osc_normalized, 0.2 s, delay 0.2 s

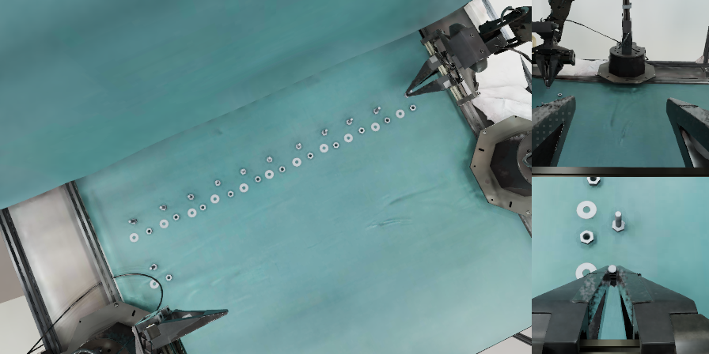R 239 -319 61, -2 74 -67, 100 2 -1, 3. L 8 183 307, 3 -100 3, -100 -3 0, 62. Camera 136 75 760, 10 -5 -99, -42 -91 0

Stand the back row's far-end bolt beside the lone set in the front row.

[0.007, 0.000, 0.008, 0.000, 0.000, 0.000, 1.00, 0.000, 0.000, 0.000, 0.000, 0.000, 0.000, -1.00]
